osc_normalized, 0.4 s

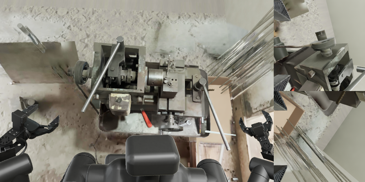R 366 -599 248, 87 0 -50, 29 -82 49, 108. L 265 434 480, 76 -31 -58, -39 -92 -2, 108. Camera 59 34 1404, 33 2 -95, 6 -100 0

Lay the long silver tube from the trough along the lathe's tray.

[-0.175, 0.226, -0.446, -0.117, -0.061, 0.151, -1.00, 0.000, 0.000, 0.000, 0.000, 0.000, 0.000, -1.00]
